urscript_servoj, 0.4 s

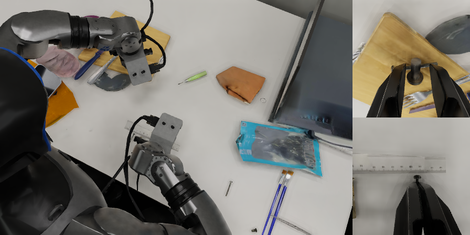R joints -40 -41 61 -26 105 26 -74, 200 -65 12, 37 9 -93, 22 -98 -1, 1. L joints -87 43 -95 26 1 7 -63, 334 137 33, 6 11 -99, -83 55 1, 25. Camera 68 -202 756, 28 21 -94, 60 -80 0
servoj([-0.7017, -0.7234, 1.0681, -0.4536, 1.8310, 0.4540, -1.2952]) # right
rq_move(251) # right
servoj([-1.5217, 0.7576, -1.6635, 0.4594, 0.0238, 0.1303, -1.1006]) # left
rq_move(177) # left

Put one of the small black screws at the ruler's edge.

rq_move(255) # right
servoj([-1.5194, 0.7563, -1.6701, 0.4940, 0.0314, 0.0968, -1.0956]) # left
rq_move(180) # left
